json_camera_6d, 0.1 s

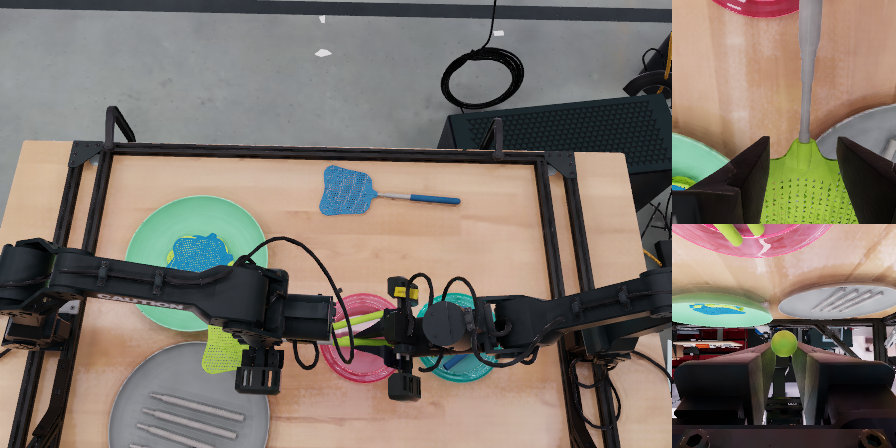R 39 183 892, -86 17 48, -3 92 -38, 12. L -104 179 894, 3 37 93, -4 93 -37, 36. Camera 1021, 1 -37 -93
{"right": {"position": [0.039, 0.183, 0.892], "rotation": [0.512, 0.343, 0.788, -0.029, 0.923, -0.384], "gripper": 0.012}, "left": {"position": [-0.104, 0.179, 0.894], "rotation": [0.999, 0.025, -0.044, -0.039, 0.927, -0.373], "gripper": 0.036}}

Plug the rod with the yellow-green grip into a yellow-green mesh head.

{"right": {"position": [0.039, 0.183, 0.892], "rotation": [0.512, 0.343, 0.788, -0.029, 0.923, -0.384], "gripper": 0.000}, "left": {"position": [-0.097, 0.179, 0.895], "rotation": [0.998, 0.016, -0.065, -0.039, 0.927, -0.373], "gripper": 0.028}}
